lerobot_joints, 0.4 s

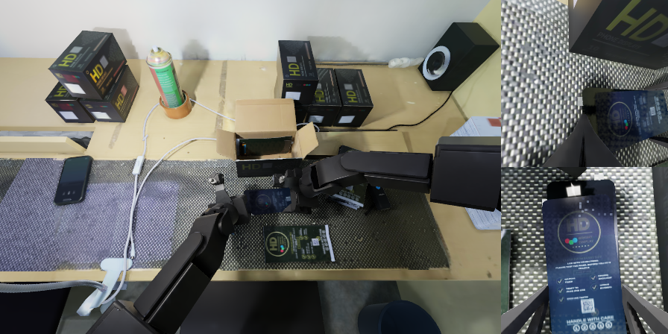R joints -48 34 97 -80 -37 25 24, 447 -94 16, 1 47 -88, 100 -1 0, 73. L joints -7 -8 -34 94 38 26 -29, 438 34 22, 60 -37 -71, 0 -89 46, 0. Torso joints 14. Base. Camera 218 26 624, 48 -3 -88, -3 -100 2
{"right_j1.pos": -47.7, "right_j2.pos": 34.1, "right_j3.pos": 97.3, "right_j4.pos": -79.7, "right_j5.pos": -37.4, "right_j6.pos": 25.0, "right_j7.pos": 23.6, "right_grip.pos": 73, "left_j1.pos": -7.0, "left_j2.pos": -8.3, "left_j3.pos": -33.5, "left_j4.pos": 93.6, "left_j5.pos": 38.0, "left_j6.pos": 25.9, "left_j7.pos": -29.3, "left_grip.pos": 0, "t1.pos": 13.7, "forward.pos": 0.0, "left.pos": 0.0, "turn_left.pos": 0.0}

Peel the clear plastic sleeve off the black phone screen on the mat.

{"right_j1.pos": -47.9, "right_j2.pos": 34.2, "right_j3.pos": 97.2, "right_j4.pos": -80.2, "right_j5.pos": -37.7, "right_j6.pos": 25.6, "right_j7.pos": 24.9, "right_grip.pos": 80, "left_j1.pos": -7.0, "left_j2.pos": -8.2, "left_j3.pos": -33.5, "left_j4.pos": 92.9, "left_j5.pos": 38.0, "left_j6.pos": 25.6, "left_j7.pos": -29.0, "left_grip.pos": 0, "t1.pos": 13.7, "forward.pos": 0.0, "left.pos": 0.0, "turn_left.pos": 0.0}
